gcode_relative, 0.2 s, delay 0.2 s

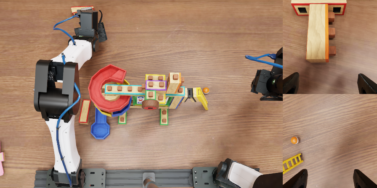R 272 -348 217, 28 -6 -96, -30 -95 -2, 52. L 575 226 55, 68 13 -72, 23 -97 3, 66. Camera 26 42 910, 31 -2 -95, -1 -100 2

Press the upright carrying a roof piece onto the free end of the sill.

T1 G91 G1 X-0.3 Y-0.3 Z-0.1 A0.0 B-0.2 C-0.1 S52.9
T2 G91 G1 X0.8 Y0.6 Z-0.2 A0.0 B0.1 C0.2 S67.0
